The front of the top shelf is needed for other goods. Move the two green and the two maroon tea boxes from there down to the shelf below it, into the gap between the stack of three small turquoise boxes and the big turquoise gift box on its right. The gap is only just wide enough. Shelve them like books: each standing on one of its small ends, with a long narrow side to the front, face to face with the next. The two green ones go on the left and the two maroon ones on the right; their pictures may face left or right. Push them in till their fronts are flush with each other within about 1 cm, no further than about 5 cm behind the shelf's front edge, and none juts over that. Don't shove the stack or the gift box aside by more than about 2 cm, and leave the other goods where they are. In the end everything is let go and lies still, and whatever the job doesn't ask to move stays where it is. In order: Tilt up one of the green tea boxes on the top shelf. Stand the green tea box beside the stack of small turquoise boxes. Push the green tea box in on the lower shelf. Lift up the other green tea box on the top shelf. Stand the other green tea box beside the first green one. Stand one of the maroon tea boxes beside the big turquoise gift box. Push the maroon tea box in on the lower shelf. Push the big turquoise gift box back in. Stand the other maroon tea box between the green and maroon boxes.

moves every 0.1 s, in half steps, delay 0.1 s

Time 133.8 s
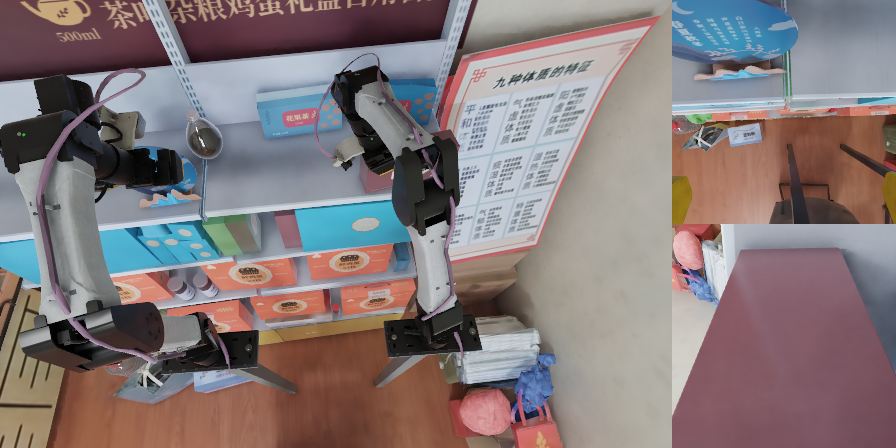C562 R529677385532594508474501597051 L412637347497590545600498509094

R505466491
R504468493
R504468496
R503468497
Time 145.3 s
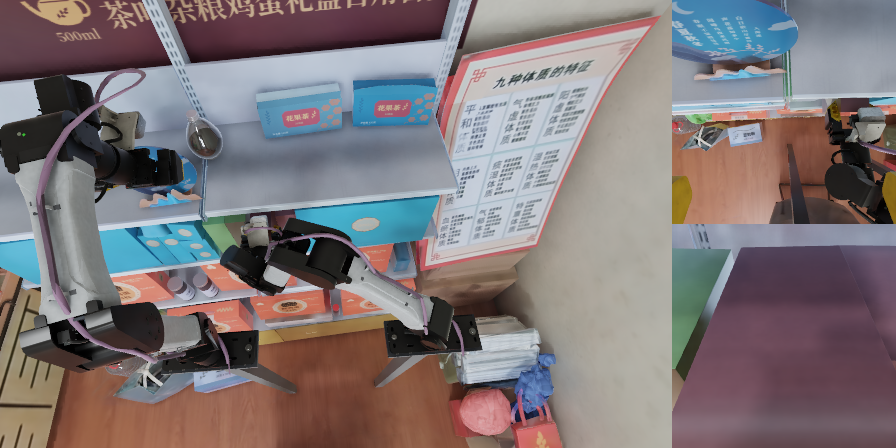C562 R447726366493534594600496509052 L412637347497590545600498509094

R485504505500496508490
R486502503499494507490
R487500502499494504490
R487500502499494504490
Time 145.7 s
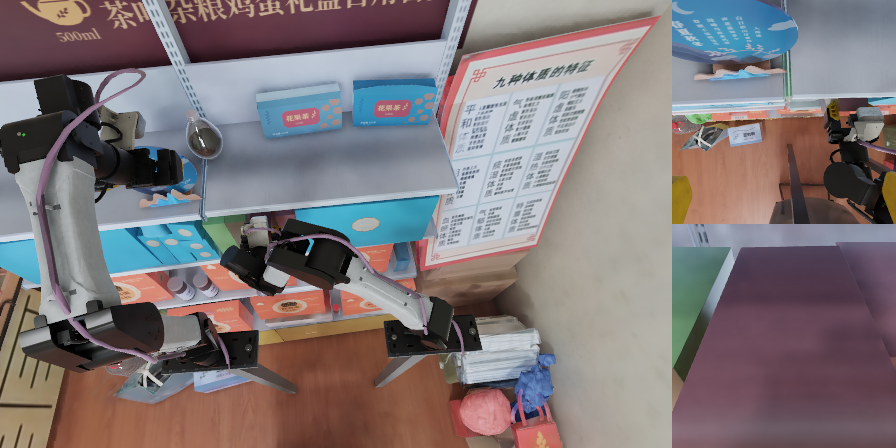C562 R447727366493533594600497509052 L412637347497590545600498509094

R487500499499494504490
R487500499497494506490
R487500499497494506490
R490500499499496504490
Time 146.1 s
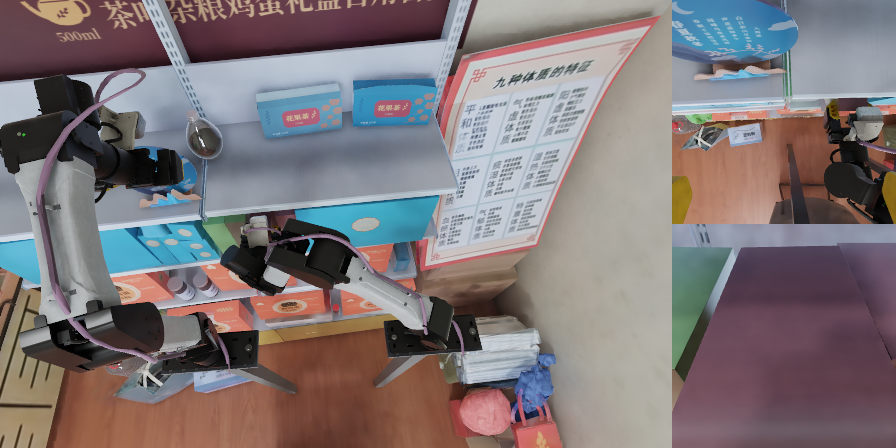C562 R446727366492533594600497509052 L412637347497590545600498509094

R493500499
R496500499
hold
hold
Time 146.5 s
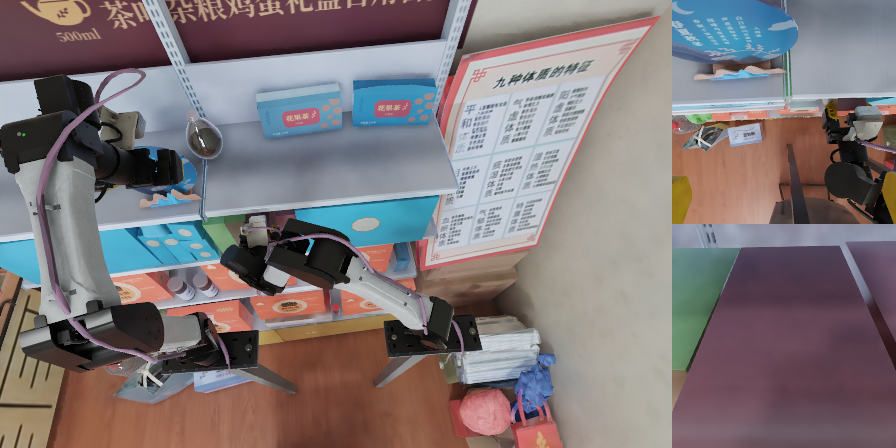C562 R445727366490534594599499511052 L412637347497590545600498509094

hold
hold
R500500500500500500540
R499500499500500500540
R499502499500500500536
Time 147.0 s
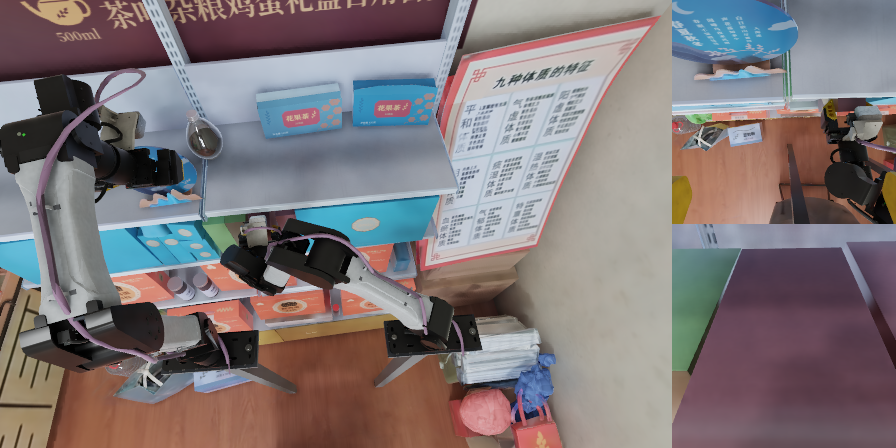C562 R445727367490534594599500511074 L412637347497590545600498509094

R501504499499500499505
R503504500
R503504500
R501504499
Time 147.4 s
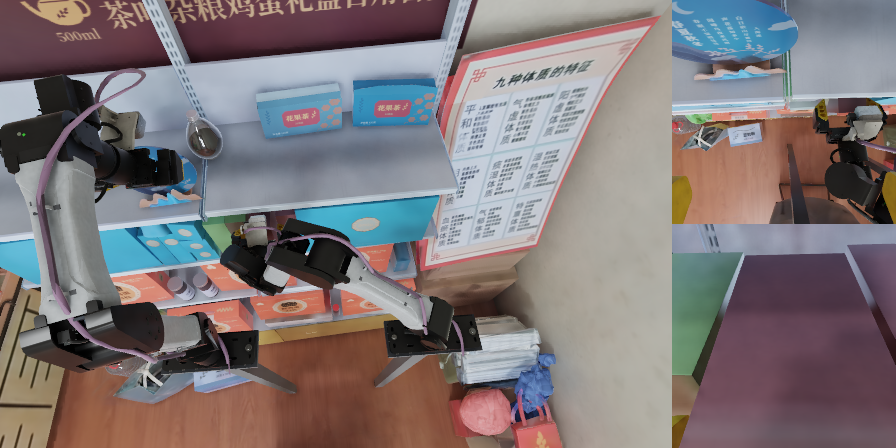C562 R445727367489533594599500511094 L412637347497590545600498509094

R501504499
R505512474
R508518453
R514524436
R519530422496502496500
R519552444
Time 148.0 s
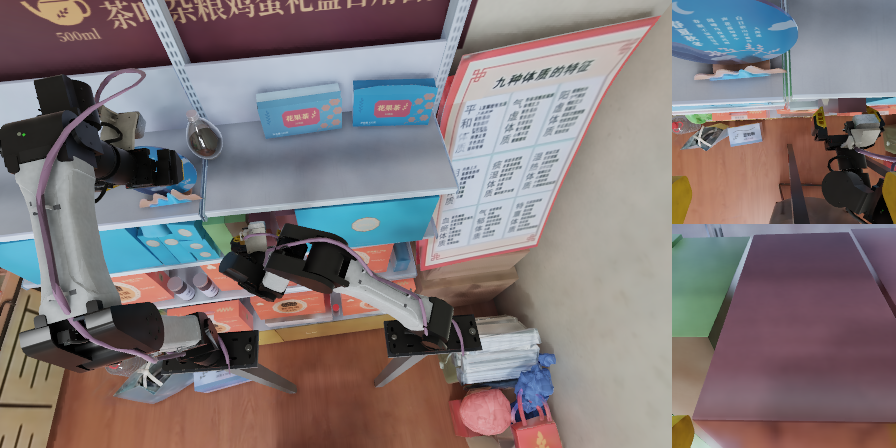C562 R444729361488534593599501513094 L412637347497590545600498509094

R522572474497506497500
R522564494500506497500
R520570502501506499460
R509564505503506503460
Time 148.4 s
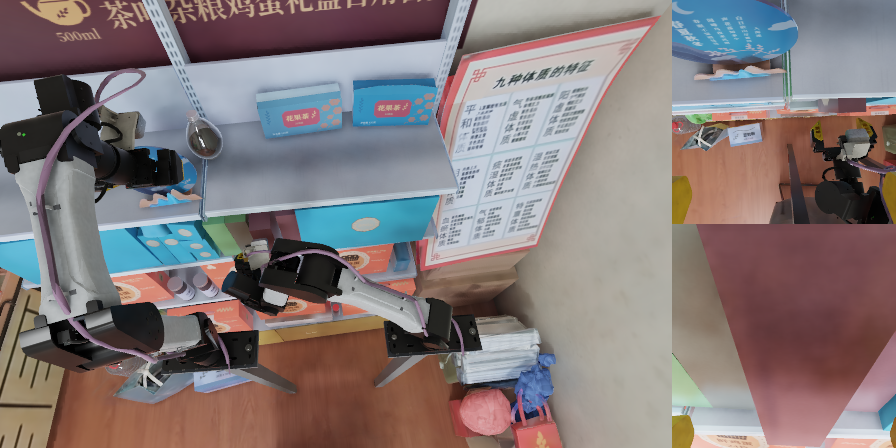C562 R445738354488537592599498514094 L412637347497590545600498509094

R499546507504506507461
R503556506503504506481
R506562505503504506490
R503550506503504506500
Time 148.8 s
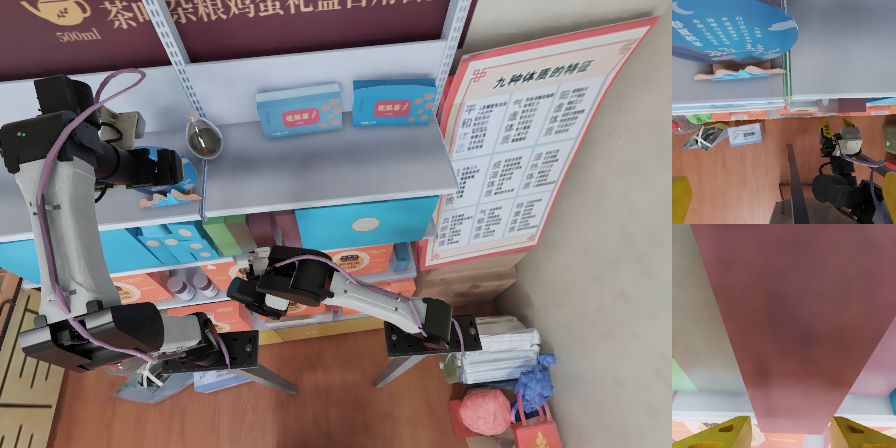C562 R446750354489538592599497513037 L412637347497590545600498509094

R506552505503504506500
R504550507503504506500
R499532521502504507500
R502516532502504504500
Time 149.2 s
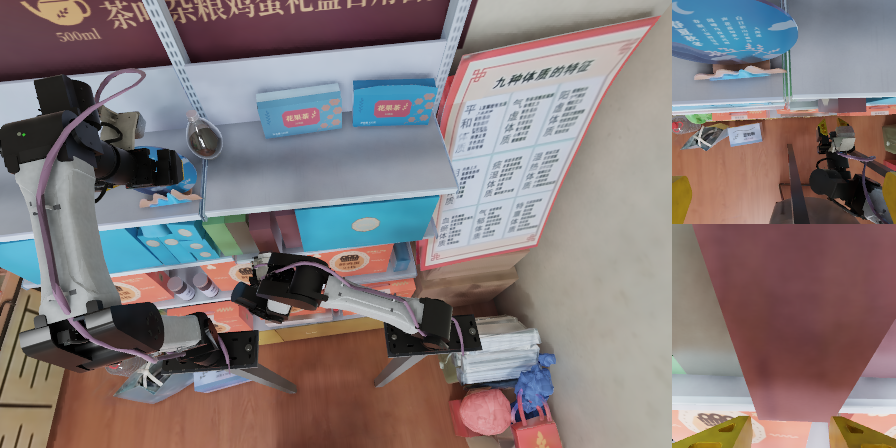C562 R446759354489538592599498513036 L412637347497590545600498509094

R506500544
R496494548
R497500530
R498504526
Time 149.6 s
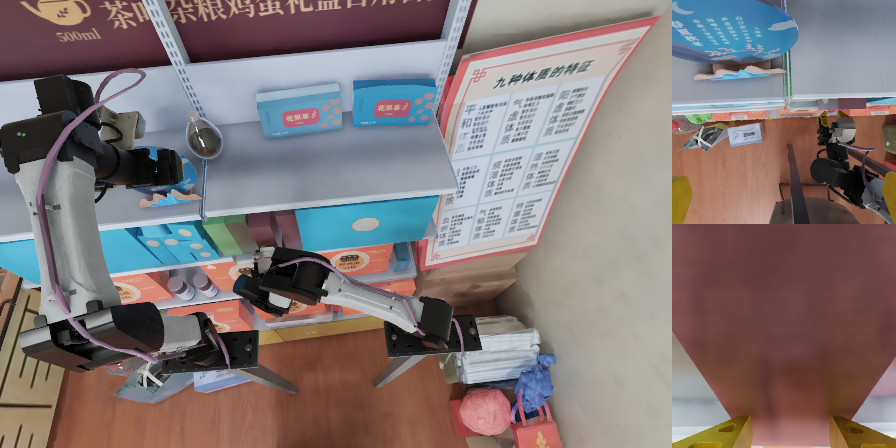C562 R446760361491536593600500510036 L412637347497590545600498509094

R499506521
R499506524
R501504525
R499504524
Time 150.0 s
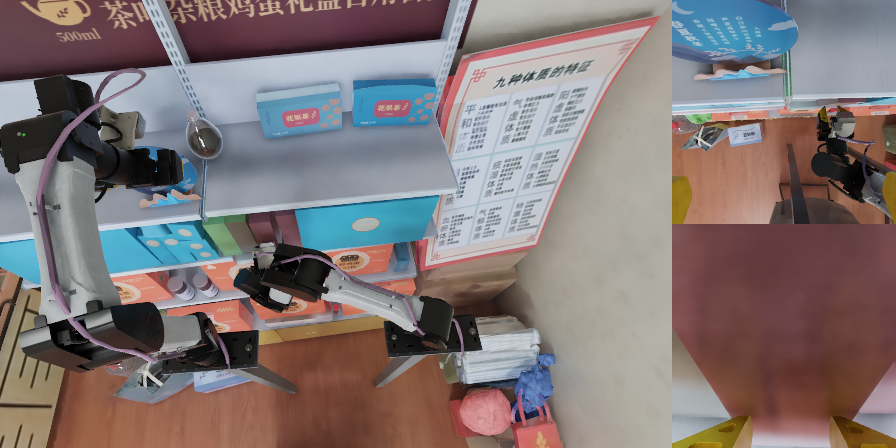C562 R446760363490537593599500511036 L412637347497590545600498509094

R501504520
R499504518
R501502520
R499502516
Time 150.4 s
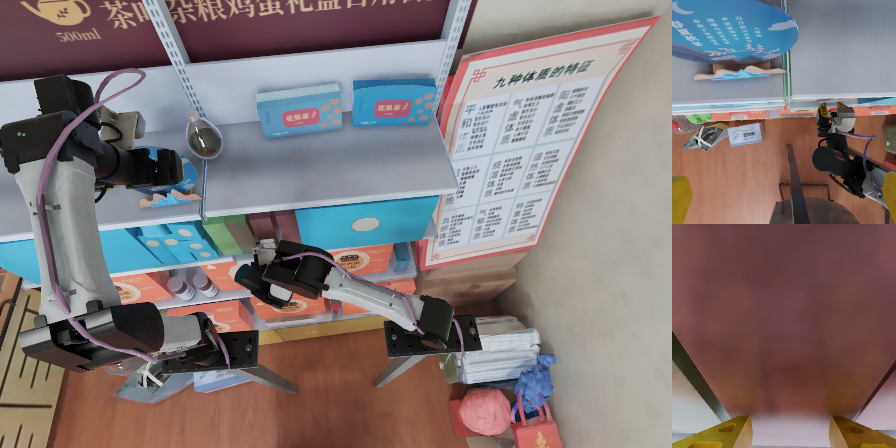C562 R445760367490537593599499511036 L412637347497590545600498509094

R499502513
R499502507
R500504506
R502502504
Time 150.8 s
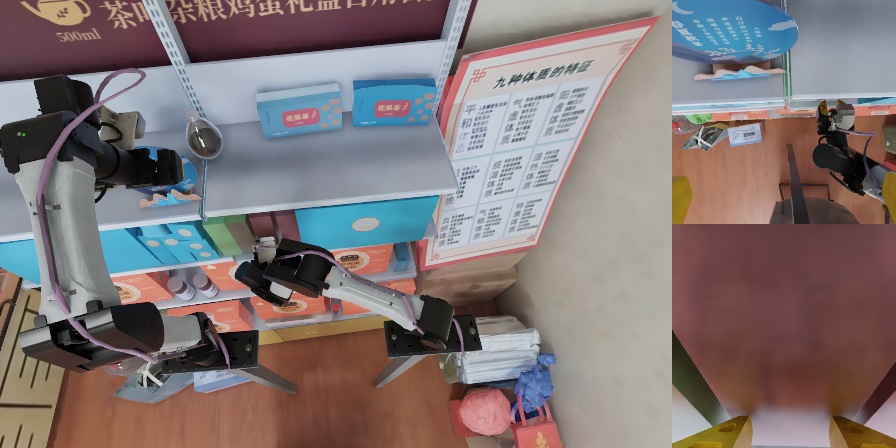C562 R445760368490537592599499511036 L412637347497590545600498509094

R500502503
R500502503
hold
hold
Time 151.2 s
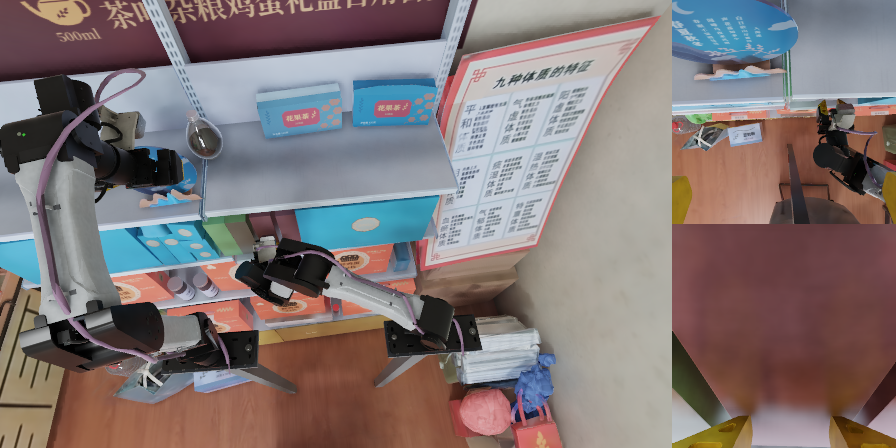C562 R445760368490537592599500511036 L412637347497590545600498509094

hold
hold
R503500476
R504498452
R506498456
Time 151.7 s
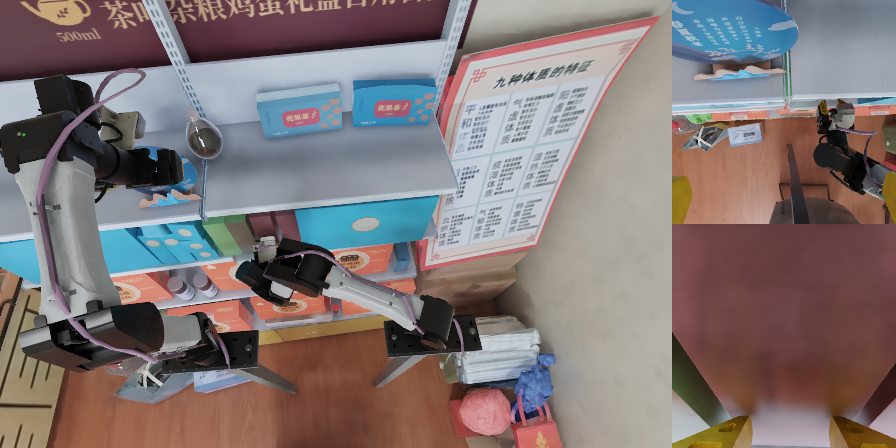C562 R445761368489537592599500511036 L412637347497590545600498509094

R505492447501502499540
R503484450503504503540
R508482453504506501540
R503476467504506501519
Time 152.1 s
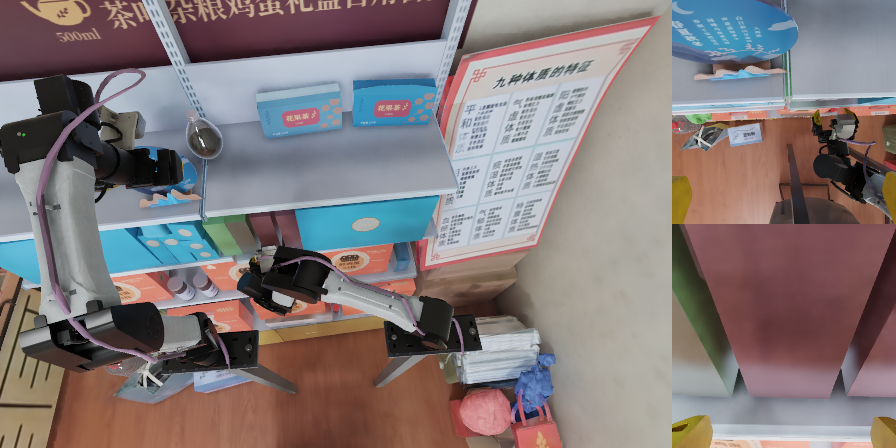C562 R447764360488538592599499513080 L412637347497590545600498509094

R501470473504506501510
R501468479504506501500
R502468477504506501500
R496464477506506503500
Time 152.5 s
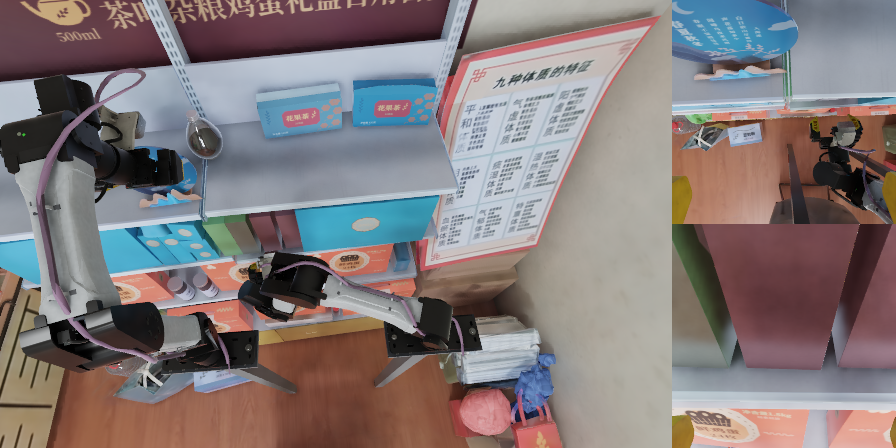C562 R448765356489539591599498513094 L412637347497590545600498509094

R492460479504506504500
R492458479504506504500
R492458479506504503500
R492458485506504503500
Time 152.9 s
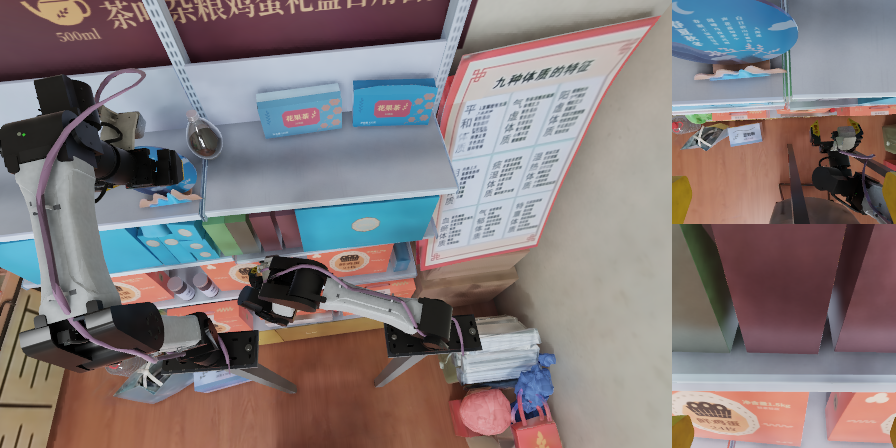C562 R449766353489539591599499513094 L412637347497590545600498509094

R493460490506504503500
R493460496506506503500
R491460497506506503500
R491460497506504503500
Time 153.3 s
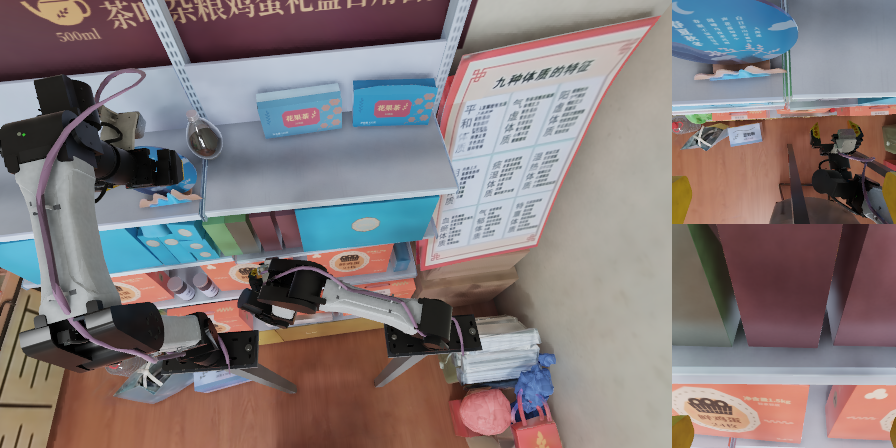C562 R449766352489539591599499513094 L412637347497590545600498509094

R489458498506504503500
R489462498506504503500
R493476499
R501494499
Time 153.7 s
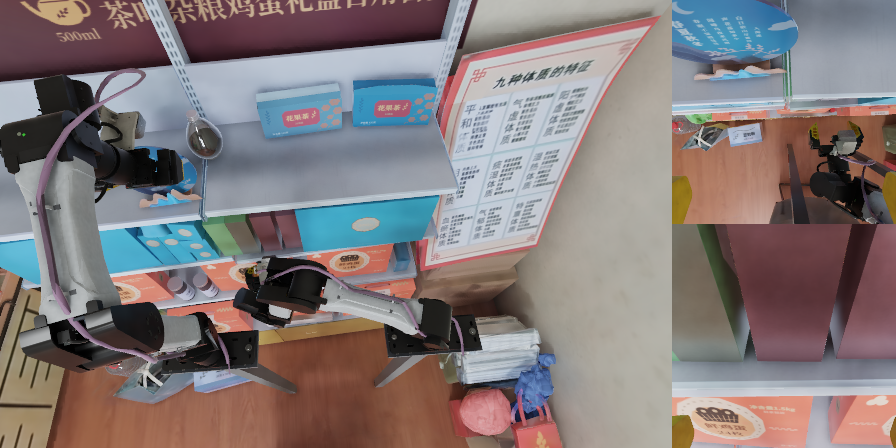C562 R447760352490537592599500511094 L412637347497590545600498509094

R508506500
R507508501
R506508500
R503508500
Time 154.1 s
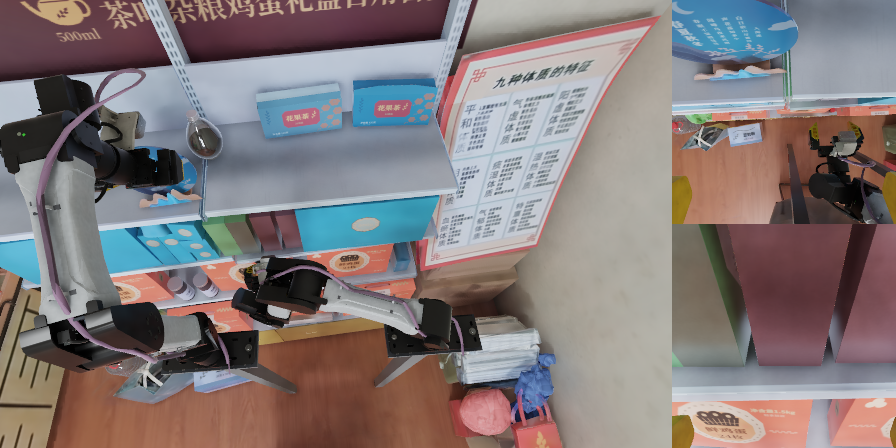C562 R447760351491536593599500510094 L412637347497590545600498509094

R503508500
R503506500
R503506500
R503506500
R503506500
R503506500
R503506500
R503506500
R503506500
R503506500
R501506499
R501506499
R501506499
R501504499
hold
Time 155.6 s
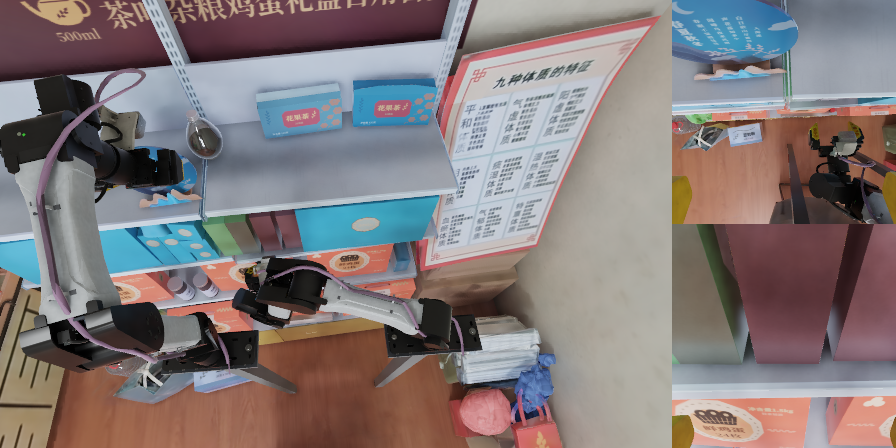C562 R448760351491536593599499510094 L412637347497590545600498509094

done
